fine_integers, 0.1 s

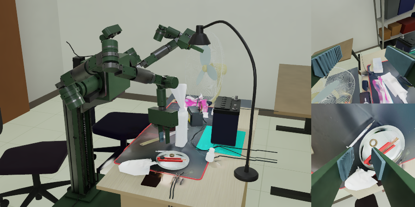R 432 -264 75, 11 -8 -99, 90 -42 13, 33. L 463 377 409, 93 3 -37, -10 -94 -31, 86. Camera 905 -1674 802, -32 88 -34, 94 34 0
43233,-26443,7513,25393,16203,676,3287,46298,37695,40923,-24134,3851,-16227,8592

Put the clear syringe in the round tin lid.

43936,-27208,6809,25518,14865,1461,3288,46299,37695,40922,-24133,3850,-16227,8592
